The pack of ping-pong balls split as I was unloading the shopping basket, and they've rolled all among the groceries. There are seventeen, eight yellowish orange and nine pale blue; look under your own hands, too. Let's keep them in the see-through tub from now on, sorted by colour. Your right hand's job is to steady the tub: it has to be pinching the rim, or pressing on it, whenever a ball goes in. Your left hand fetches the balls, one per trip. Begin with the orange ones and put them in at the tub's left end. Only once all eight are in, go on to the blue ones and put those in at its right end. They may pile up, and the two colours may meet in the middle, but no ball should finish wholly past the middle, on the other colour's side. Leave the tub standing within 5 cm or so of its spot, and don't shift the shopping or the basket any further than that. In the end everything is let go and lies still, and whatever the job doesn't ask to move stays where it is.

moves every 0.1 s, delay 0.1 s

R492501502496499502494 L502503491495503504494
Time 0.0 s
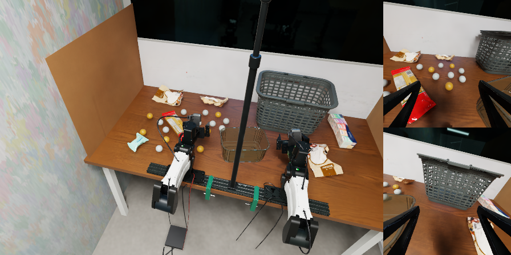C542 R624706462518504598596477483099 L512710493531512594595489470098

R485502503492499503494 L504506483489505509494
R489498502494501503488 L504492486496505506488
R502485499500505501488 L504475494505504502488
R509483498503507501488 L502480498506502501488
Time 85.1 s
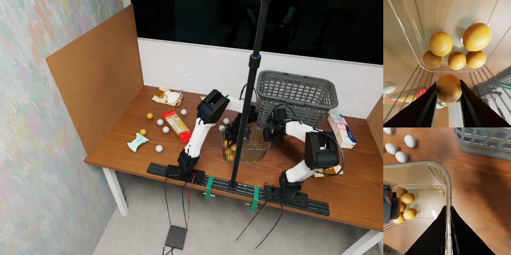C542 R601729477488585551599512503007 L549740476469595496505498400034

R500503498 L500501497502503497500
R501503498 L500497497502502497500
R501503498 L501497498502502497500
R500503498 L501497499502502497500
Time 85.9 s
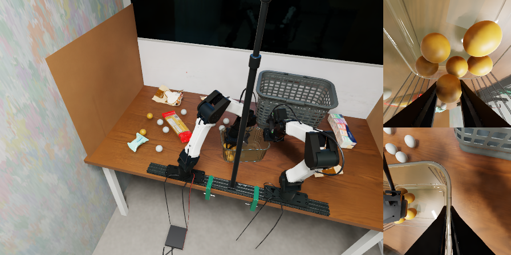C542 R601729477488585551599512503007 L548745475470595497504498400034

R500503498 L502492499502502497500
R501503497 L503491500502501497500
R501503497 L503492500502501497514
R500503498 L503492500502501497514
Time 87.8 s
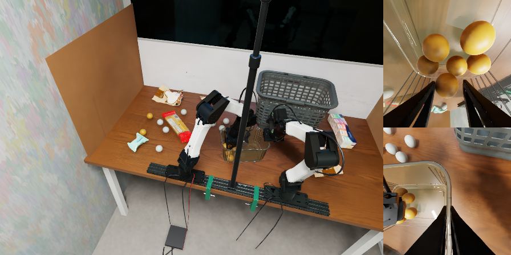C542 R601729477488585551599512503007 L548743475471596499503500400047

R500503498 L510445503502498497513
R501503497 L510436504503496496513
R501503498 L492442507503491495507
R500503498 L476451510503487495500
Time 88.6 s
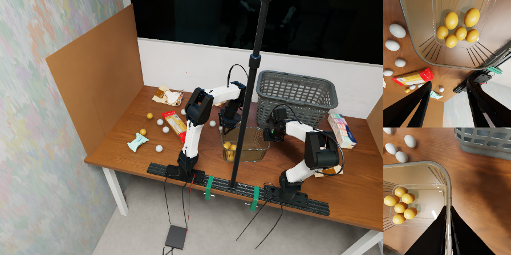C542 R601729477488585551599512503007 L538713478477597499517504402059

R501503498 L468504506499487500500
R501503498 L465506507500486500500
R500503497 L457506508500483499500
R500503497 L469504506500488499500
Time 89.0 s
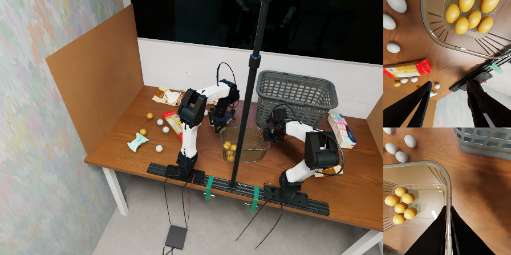C542 R601729477488585551599512503007 L527713480478598497532504405059

R500503498 L469506506500489499500
R501503498 L466508506499488499500
R501503498 L457509507499485499500
R500503497 L470507505499490499500
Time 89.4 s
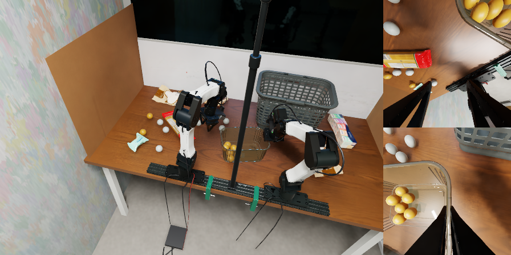C542 R601729477488585551599512503007 L516714483481598497546506412059

R500503498 L470507505499491499500
R500503498 L466509506499489499500
R500503498 L458510507499486498500
R500503498 L470508504498491499500
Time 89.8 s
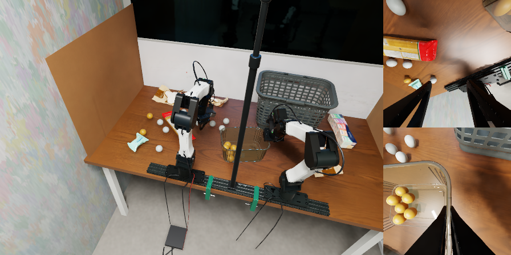C542 R601729477488585551599512503007 L505715486483599496559507419059

R501503498 L471508504498491498500
R501503498 L468510506499489498500
R500503497 L465511507499488498500
R500503497 L465511506498489497500
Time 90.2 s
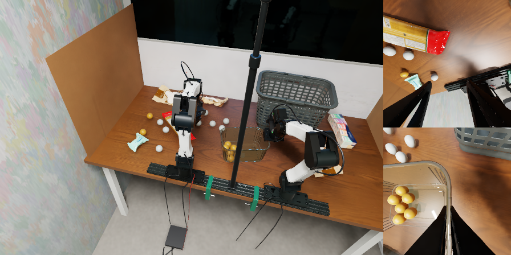C542 R601729477488585551599512503007 L494716489485599496569508428059

R500503498 L464512507498488497500
R501503498 L463514508498487496500
R501503498 L464516510497487495500
R500503497 L465516511497487495500
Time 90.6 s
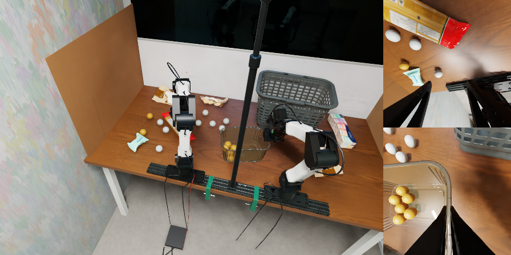C542 R601729477488585551599512503007 L481717492486599497580509440059

R500503498 L465514514499487495500
R500503498 L465512517501487495500
R500503498 L464512517501487494500
R500503497 L464514517500487494500
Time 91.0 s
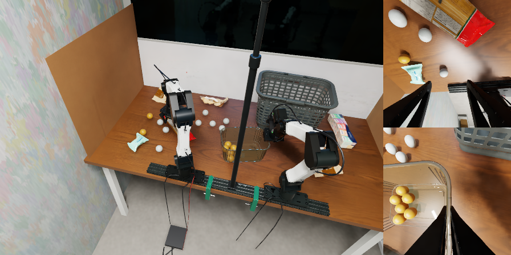C542 R601729477488585551599512503007 L468720496489599495588507454059

R501503497 L465514517501486494500
R501503498 L465515517501486494500
R500503498 L465515517501486494500
R500503498 L464517518501486494500
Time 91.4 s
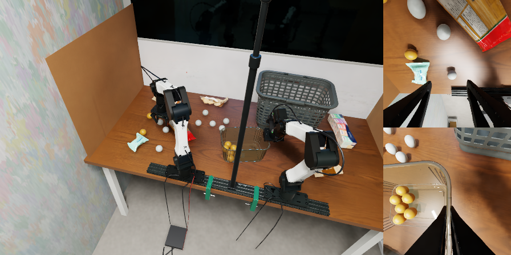C542 R601729477488585551599512503007 L456723500493600496594506468059

R500503497 L464518518501486495500
R500503497 L464519517502486495500
R500503498 L464519517502487495500
R501503498 L465521516501489495500
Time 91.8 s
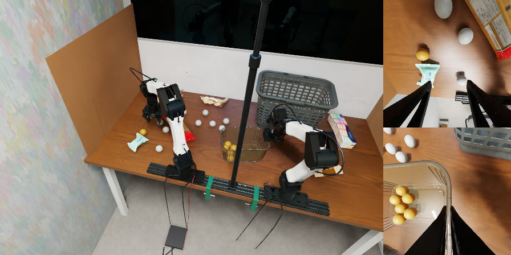C542 R601729477488585551599512503007 L444726506495600497598504480059

R501503498 L467522515501490495500
R500503497 L478519510500493495500
R500503498 L482518509500494496500
R500503498 L483518509500495496500
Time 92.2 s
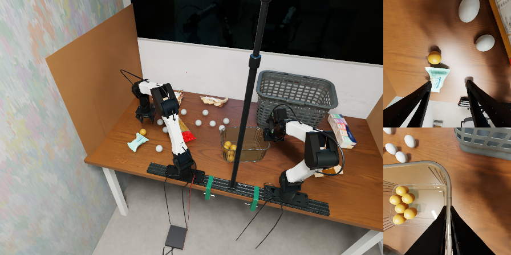C542 R601729477488585551599512503007 L435730510496600498599503487059

R501503498 L484518507500496496500
R500503498 L486520505500496496500
R500503497 L488519504500497496500
R500503497 L489518505500497496500
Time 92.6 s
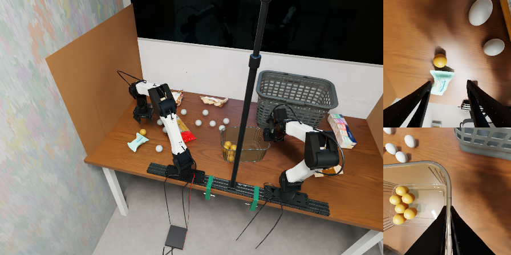C542 R601729477488585551599512503007 L430733512497600498599503489059

R501503498 L490517504500498496500
R501503498 L491518503500498496500
R500503497 L492518503500499496500
R500503497 L492520503499499496500
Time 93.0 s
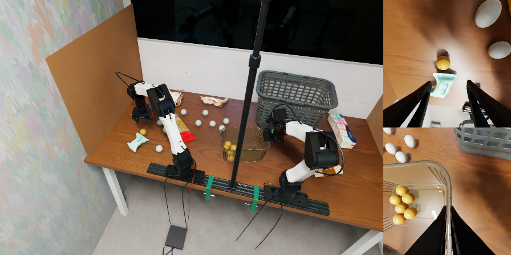C542 R601729477488585551599512503007 L428734513497600498599503490059

R500503497 L493520503499499496500
R501503498 L494517502500499496500
R501503498 L495514501500499497500
R500503497 L496513500500499497500
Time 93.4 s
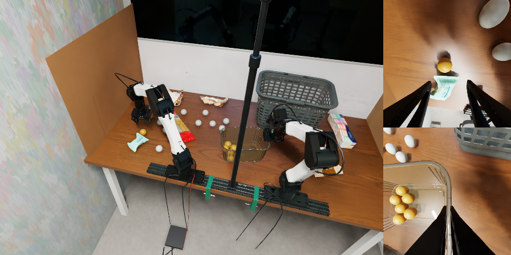C542 R601729477488585551599512503007 L427736513497600498599502490059

R500503498 L497513500499499496500
R500503498 L498513499499499496500
R500503498 L498512499499499496500
R501503497 L499511498499499497500
